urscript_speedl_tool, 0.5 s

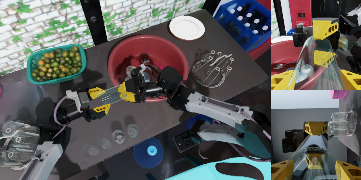R -50 521 222, -99 1 -13, 1 100 -2, 52. L -115 521 196, 91 1 42, 42 -2 -91, 54. Camera 808, 0 91 41, 100 0 0

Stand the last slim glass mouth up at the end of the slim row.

speedl(in_tool([0.000, 0.003, 0.000, 0.00, 0.01, 0.00]), a=5) # right
rq_move(42) # right
speedl(in_tool([-0.002, -0.004, 0.000, 0.01, 0.00, -0.02]), a=5) # left
rq_move(129) # left
